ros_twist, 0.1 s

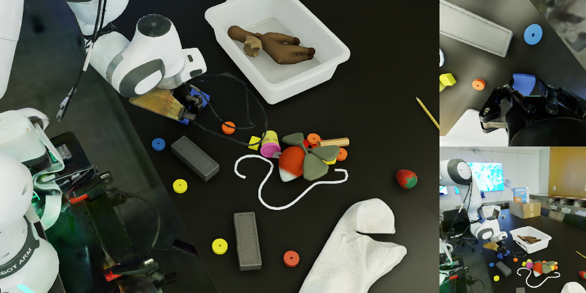R 461 316 20, 14 10 -99, -61 79 -1, 70. Camera 160 -499 1048, 27 52 -81, 89 -46 0

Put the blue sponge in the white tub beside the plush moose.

twist: {linear: {x: -0.001, y: -0.004, z: -0.005}, angular: {x: -0.01, y: 0.02, z: -0.02}}
gripper: {position: 0.029}
